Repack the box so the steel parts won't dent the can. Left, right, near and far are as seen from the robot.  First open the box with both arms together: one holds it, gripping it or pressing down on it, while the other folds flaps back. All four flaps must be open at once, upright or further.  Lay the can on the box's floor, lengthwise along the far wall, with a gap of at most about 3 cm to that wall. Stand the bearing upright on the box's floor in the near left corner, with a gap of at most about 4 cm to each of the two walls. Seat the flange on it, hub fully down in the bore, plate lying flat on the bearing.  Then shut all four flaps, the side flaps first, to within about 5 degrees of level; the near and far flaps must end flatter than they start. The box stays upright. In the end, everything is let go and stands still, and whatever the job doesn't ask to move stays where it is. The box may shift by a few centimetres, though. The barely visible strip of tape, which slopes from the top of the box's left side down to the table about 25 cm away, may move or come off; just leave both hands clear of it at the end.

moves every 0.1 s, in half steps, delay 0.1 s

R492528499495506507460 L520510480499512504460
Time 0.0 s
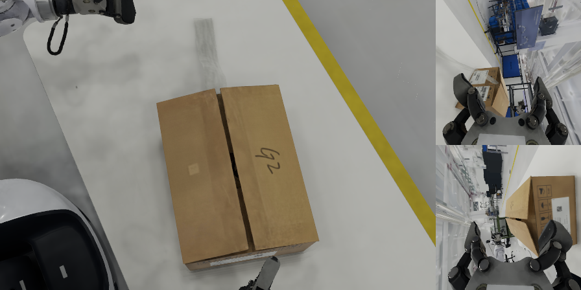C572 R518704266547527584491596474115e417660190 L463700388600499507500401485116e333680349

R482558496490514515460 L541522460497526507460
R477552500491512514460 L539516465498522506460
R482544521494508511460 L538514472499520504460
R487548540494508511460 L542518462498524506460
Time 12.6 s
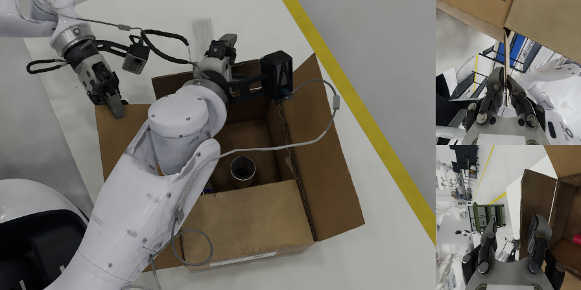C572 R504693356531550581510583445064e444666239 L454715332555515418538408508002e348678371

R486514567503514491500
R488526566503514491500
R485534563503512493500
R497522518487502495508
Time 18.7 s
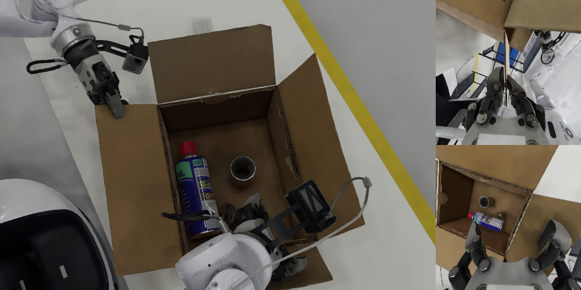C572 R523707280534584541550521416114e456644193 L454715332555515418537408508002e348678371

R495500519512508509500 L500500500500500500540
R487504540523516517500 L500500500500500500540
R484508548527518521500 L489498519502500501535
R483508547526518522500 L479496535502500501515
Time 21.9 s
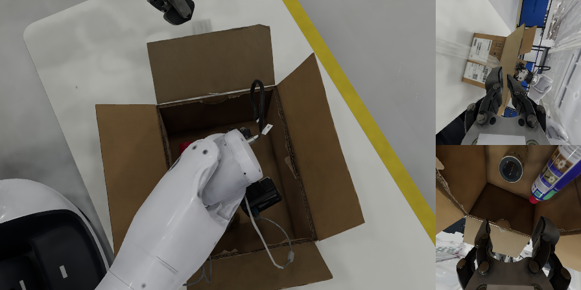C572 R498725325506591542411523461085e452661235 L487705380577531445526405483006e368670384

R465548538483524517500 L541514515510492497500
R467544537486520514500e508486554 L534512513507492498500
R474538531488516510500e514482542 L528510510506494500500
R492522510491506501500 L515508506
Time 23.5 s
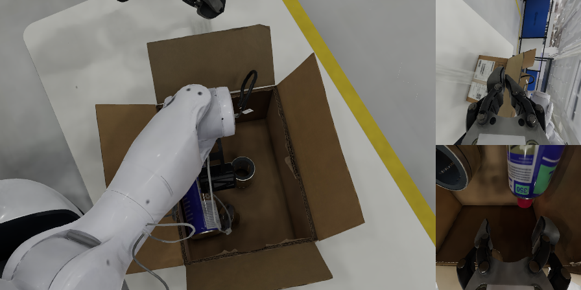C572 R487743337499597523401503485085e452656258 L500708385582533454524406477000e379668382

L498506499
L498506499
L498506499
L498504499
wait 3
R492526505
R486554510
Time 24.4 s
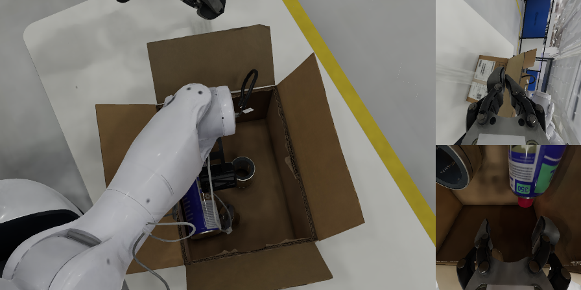C572 R487744338500597523401504485085e452655260 L500709385582533454525406477000e379669382

R487564501
R495558496
R508532484
R517508472
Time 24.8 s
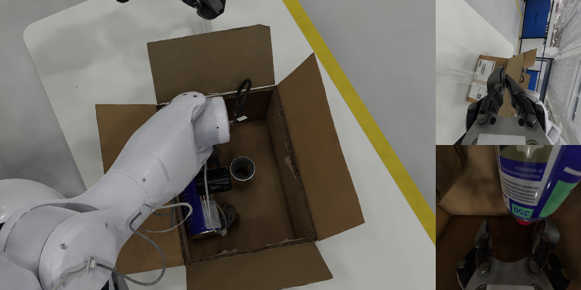C572 R485755337499597523401503484085e451652267 L500709385582533454525406477000e379669382

R528502470
R532504471
R538502472497502497500
R540502472498502495500
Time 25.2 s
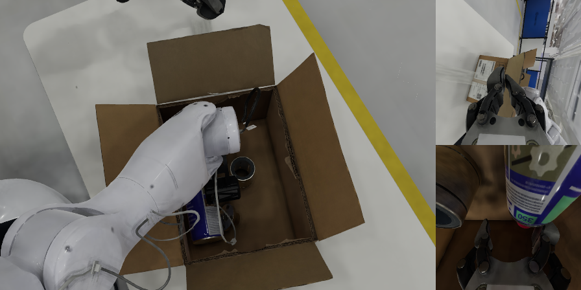C572 R491755333500597523401504484085e453652264 L500709385582533454525406477000e379669382

R523472483
R508442490497500503500
R504432501503500503493
R509436499504500500493
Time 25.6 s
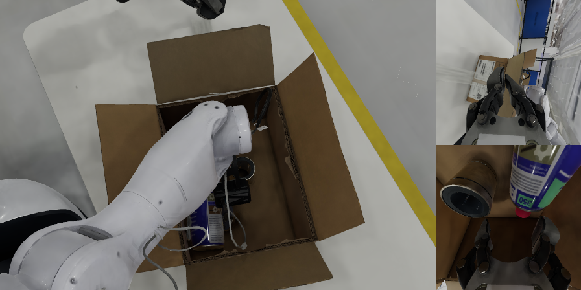C572 R494745331500598522401503485083e455654258 L500709385582533454525406477000e379669382

R527464478506500496490
R542488469508502496494
R542500462505502498500
R535500470503502497493
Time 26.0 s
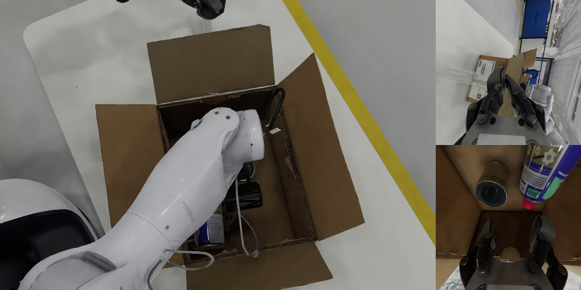C572 R501740327502596526401506485074e457656250 L500709385582533454525406477000e379669382

R526500476503502497494
R520502480e517492477
R517504483503500499500e518490481
R521502484
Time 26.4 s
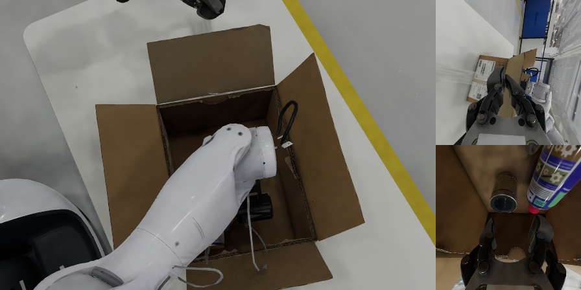C572 R505740323504596529401508486069e459655246 L500709385582533454525406477000e379669382

R516502487501500496500
R512500490
R511502487
R511502489502502501500
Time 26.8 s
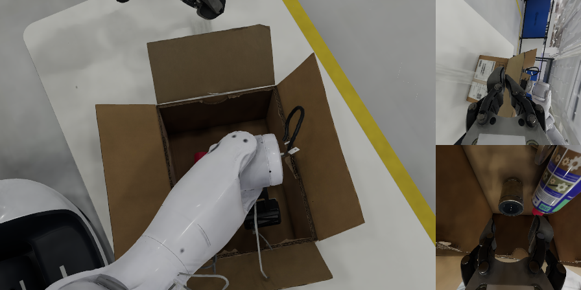C572 R508740321505595530401510486068e461654245 L500709385582533454525406477000e379669382

R508502490
R504500495
Re507494494
Re507494494
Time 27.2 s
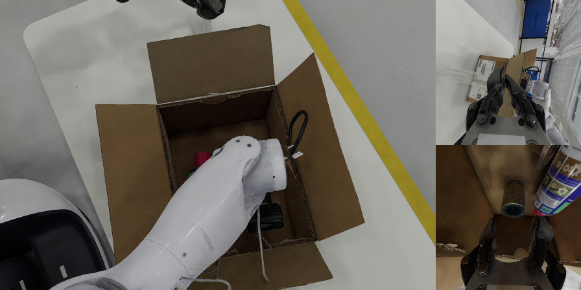C572 R508740321505595531401509487068e461654244 L500709385582533454525406477000e379669382

R504500495
hold
hold
hold
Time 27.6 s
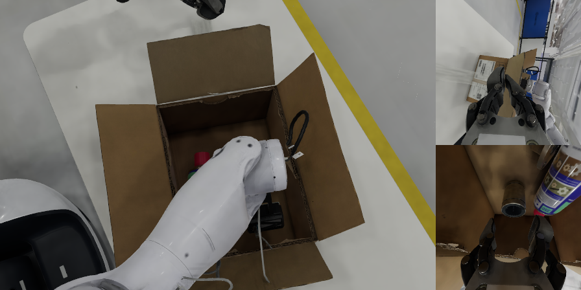C572 R509740320505595531401510487068e462653243 L500709385582533454525406477000e379669382

hold
hold
hold
hold
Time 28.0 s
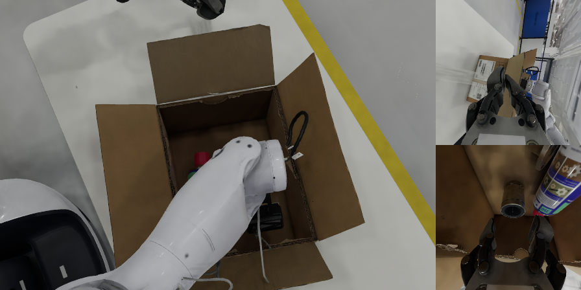C572 R509741320505595530401509487068e462653244 L500709385582533454525406477000e379669382

R500516500
R501528498
R500530496
R501518498
R500514500
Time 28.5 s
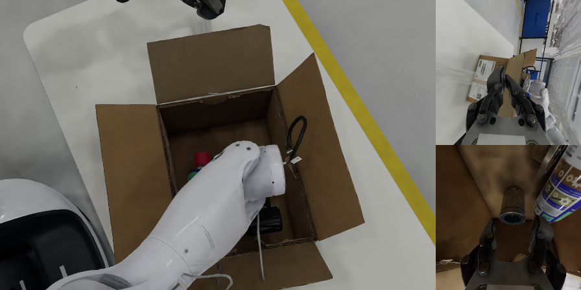C572 R509745320505595531401509487068e462653246 L500709385582533454525406477000e379669382

R500514500
R500516500
R500514500
R500514500
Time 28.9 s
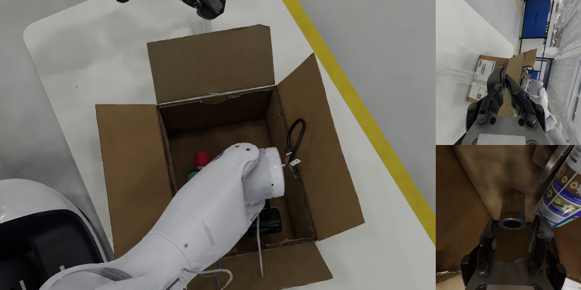C572 R509748320505595531401509487068e461652248 L500709385582533454525406477000e379669382

R500512500
R500508500498500499460
R500504500498500499460
R499502502500498500460
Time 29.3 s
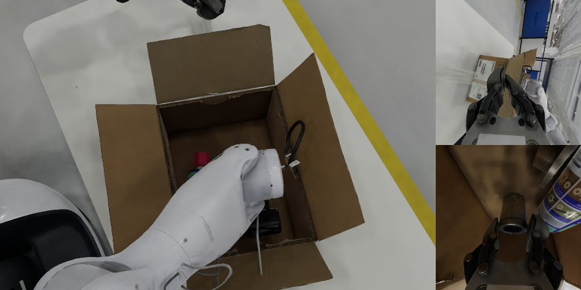C572 R509750320506595530401510487053e461652250 L500709385582533454525406477000e379669382

R497502501500498500460
R497502501500500500460
R497502501500500500460
hold
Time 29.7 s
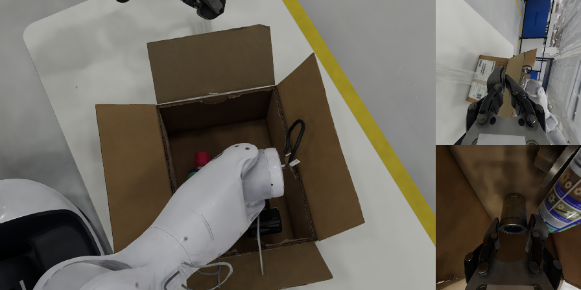C572 R509750320505595530401510487054e461652250 L500709385582533454525406477000e379669382

hold
R498482506
R496462511
R491464541
R486478567
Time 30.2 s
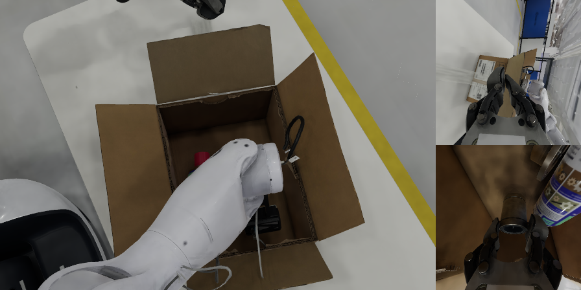C572 R508746322505595529401510487054e461652250 L500709385582533454525406477000e379669382

R487486557
R486488555
R482494560
R482492553
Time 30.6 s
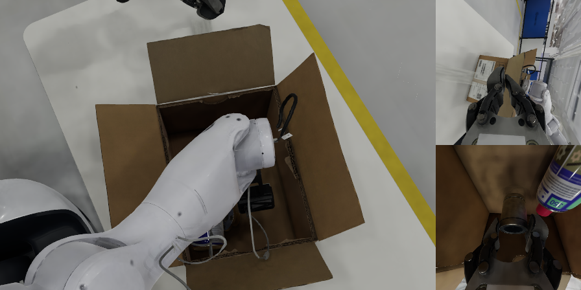C572 R504745333505595529401509487054e459650258 L500709385582533454525406477000e379669382

R475492540
R467500526
R443504521
R441504510
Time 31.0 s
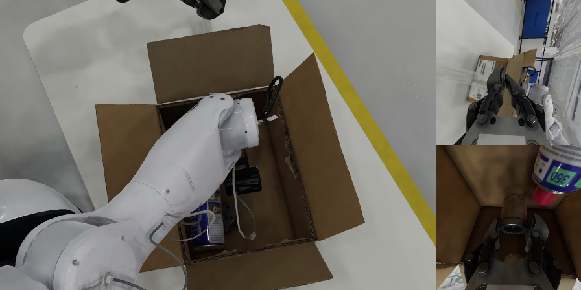C572 R497745339506595529401510487054e457651261 L500709385582533454525406477000e379669382

R458506499
R469506497
R472502500
R472504500
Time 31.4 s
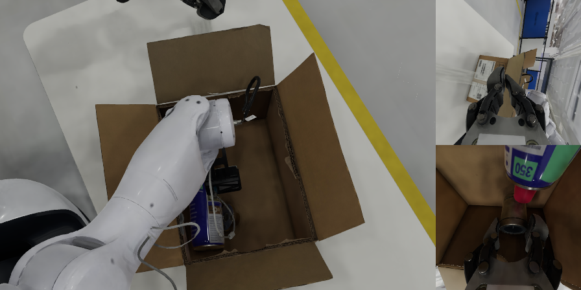C572 R489747338505595530401510487054e454656255 L500709385582533454525406477000e379669382

R477502500
R483500500
R489500500
R493504502
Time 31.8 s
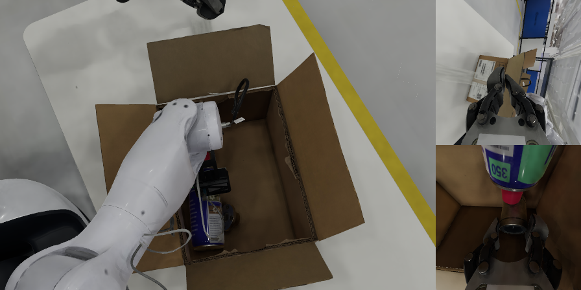C572 R485748338505595530401510487054e452658253 L500709385582533454525406477000e379669382

R497510501
R497512503
R497508503
R500502504
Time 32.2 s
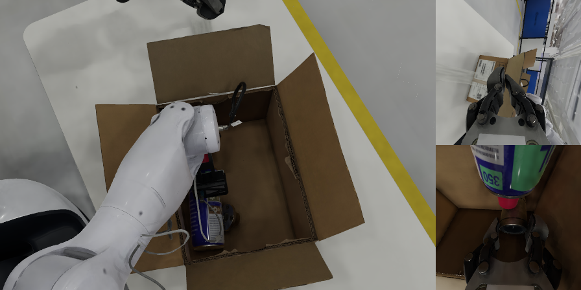C572 R484750337505595530401510487054e451659253 L500709385582533454525406477000e379669382

R500498504
hold
hold
hold
R501498503500500500514
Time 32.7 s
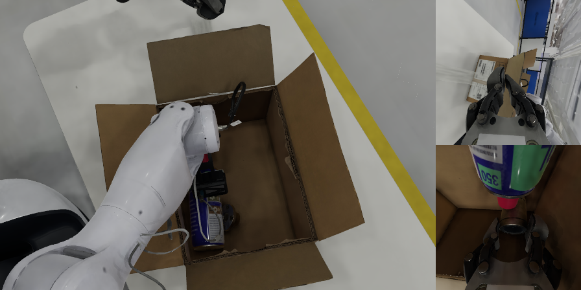C572 R484750338505595530401510487054e451658254 L500709385582533454525406477000e379669382

R503498503500500500508
R504472500499500502506
R505450493498500506500
R512458468492502505505
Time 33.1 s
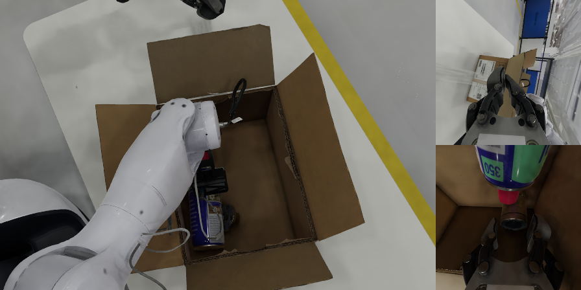C572 R485744338503596529401508486061e452659252 L500709385582533454525406477000e379669382

R516478440486504503505
R517498425482504504512
R516504429482504502509
R514506439485504501506
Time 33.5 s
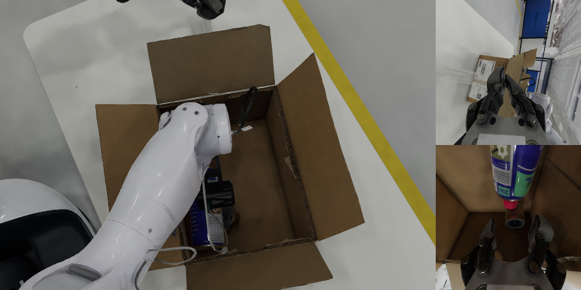C572 R488742325502598517401504488073e454659247 L500709385582533454525406477000e379669382

R507504464491502501500
R505504470491502501509
R506504468491502501508
R506504468491502501505
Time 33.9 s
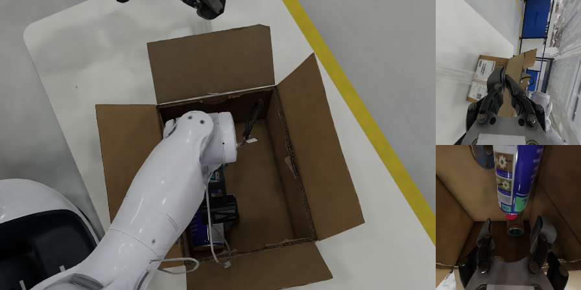C572 R489742318502599511401503489081e454659244 L500709385582533454525406477000e379669382

R504504472493502502500
R503504480
R503504480495502502500
R503502482495502502500
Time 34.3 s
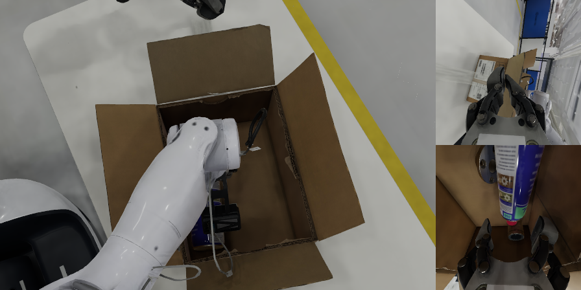C572 R490743314501600507401502490081e455659243 L500709385582533454525406477000e379669382

R504502482496500500500
R504502482496500500500
R503502486
R501502492
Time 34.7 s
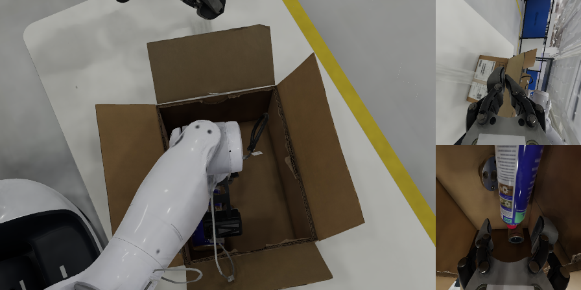C572 R491743311501600505400501490081e455659242 L500709385582533454525406477000e379669382

R500502494
R500502496
R500502496
R500502496
R500502496
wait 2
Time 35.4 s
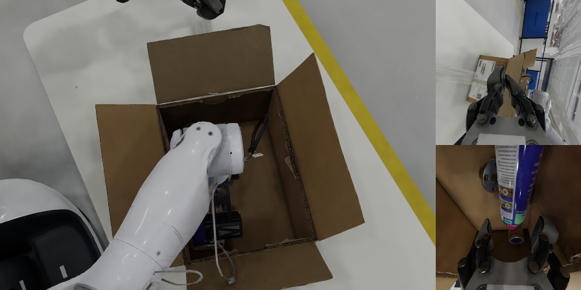C572 R491743310501600504400501490081e455659243 L500709385582533454525406477000e379669382

hold
R499526487490504498500
R498546478482504497500
R494534487488502498500
R498526499
R502532501
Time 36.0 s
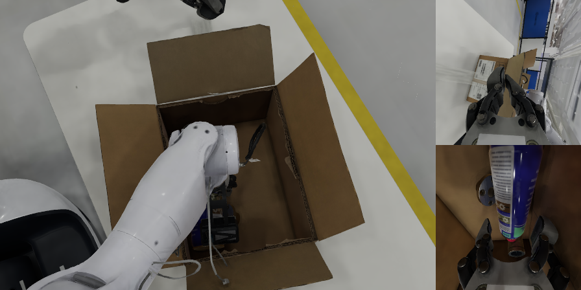C572 R490751307502600497400502493081e454659246 L500709385582533454525406477000e379669382

R501532498496500499500
R502516501
R500510504
R503514503
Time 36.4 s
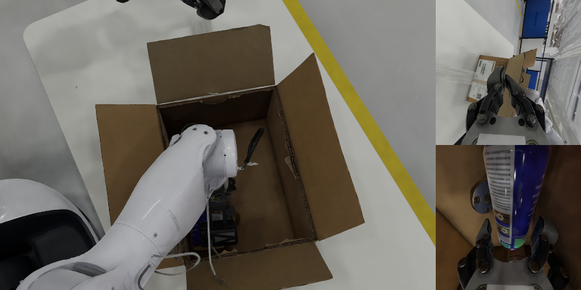C572 R490756307503600495400502493081e454658249 L500709385582533454525406477000e379669382

R501516503
R501514503
R501512503
R501512503
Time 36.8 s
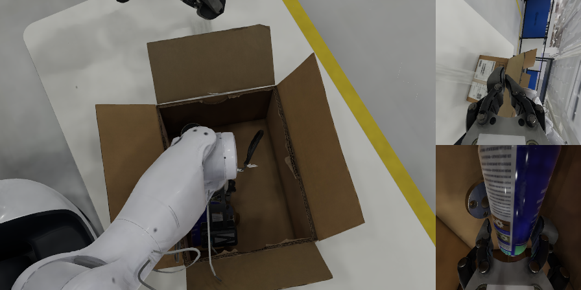C572 R490759306503600495400502493081e453658252 L500709385582533454525406477000e379669382

R501508503
R503504503500500500460
R503502503500500500460
R503500503500500500460
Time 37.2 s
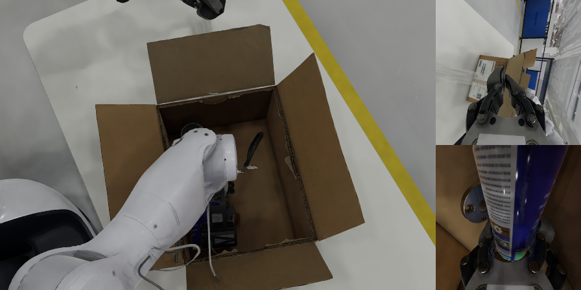C572 R490760307502600495400502493071e453657253 L500709385582533454525406477000e379669382

R501500503501500498460
R501500503501500498460
hold
hold
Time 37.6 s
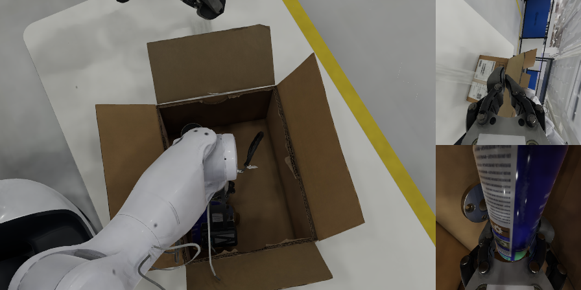C572 R490760307502600495400502493071e453657253 L500709385582533454525406477000e379669382

hold
R500476504
R500454506501498498490
R510434508506498485460
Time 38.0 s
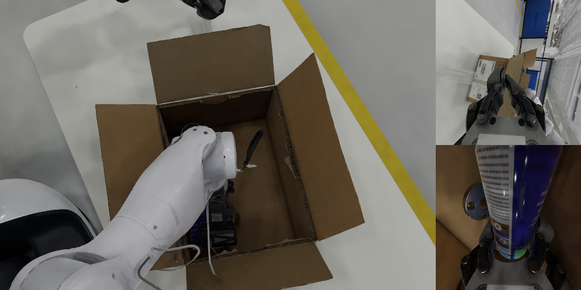C572 R490756307503600494400502492069e453658249 L500709385582533454525406477000e379669382

R516424504506496472460
R532440506506494468460
R547456511506492466490
R562476512506494468490
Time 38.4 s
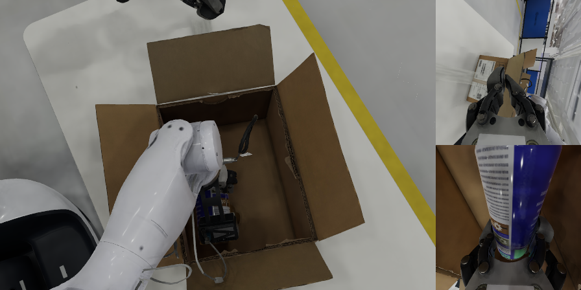C572 R496745308522598498403522490069e453661240 L500709385582533454525406477000e379669382

R570490513504494472490
R560494510502496477490
R562496512503496475490
R568500517504496472490
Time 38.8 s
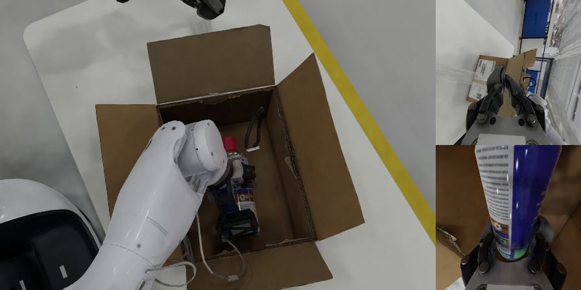C572 R510744310543590502410543487069e455659241 L500709385582533454525406477000e379669382

R552498511503498480490
R540514508503498486490
R539528510502498488490
R526520505499498491490
